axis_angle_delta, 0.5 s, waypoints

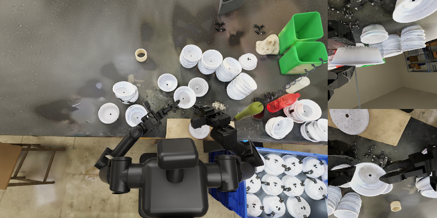R 365 -163 224, 49 30 -82, 81 18 56, 15. L 435 -66 165, 60 -79 -9, -10 -19 98, 44. Camera 58 48 1215, 30 -1 -95, -2 -100 1

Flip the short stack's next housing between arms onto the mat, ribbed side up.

right position: 0.0 -0.1 0.0; rotation: -0.82 0.07 -0.57 0.1; gripper: 1.6
left position: 0.0 0.0 0.0; rotation: 0.61 -0.79 -0.09 47.6; gripper: 0.0
